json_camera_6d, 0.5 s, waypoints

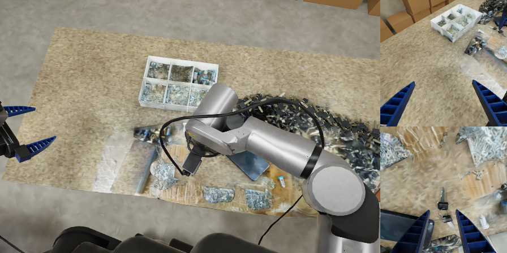R 43 68 833, -2 35 94, -87 -47 16, 45. L -399 -3 712, 60 -28 75, 64 73 -24, 102. Camera 845, 2 -35 -94
{"right": {"position": [0.043, 0.068, 0.833], "rotation": [-0.491, 0.812, -0.314, -0.871, -0.466, 0.157], "gripper": 0.045}, "left": {"position": [-0.399, -0.003, 0.712], "rotation": [0.479, -0.629, -0.612, 0.645, 0.726, -0.241], "gripper": 0.102}}

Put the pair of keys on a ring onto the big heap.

{"right": {"position": [0.042, 0.079, 0.859], "rotation": [-0.489, 0.814, -0.314, -0.872, -0.464, 0.157], "gripper": 0.044}, "left": {"position": [-0.399, -0.003, 0.712], "rotation": [0.479, -0.629, -0.612, 0.645, 0.726, -0.241], "gripper": 0.102}}
